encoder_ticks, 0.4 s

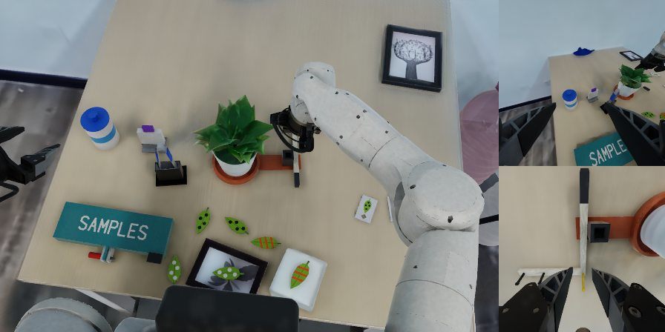R joints -12 -72 -4 -57 -44 -48 50, 576 -73 67, 23 4 -97, -12 99 2, 30. L joints 129 -42 -152 -120 -39 53 -48, 356 415 285, 77 -29 -57, -34 -94 1, 80. Camera 20 -25 988, 43 6 -90, 13 -99 0
1913,1232,2002,1401,1547,1504,2618,30,3516,1567,318,686,1603,2655,1503,80

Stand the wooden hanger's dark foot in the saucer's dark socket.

1930,1194,1943,1463,1564,1495,2570,30,3516,1567,318,686,1603,2655,1503,80
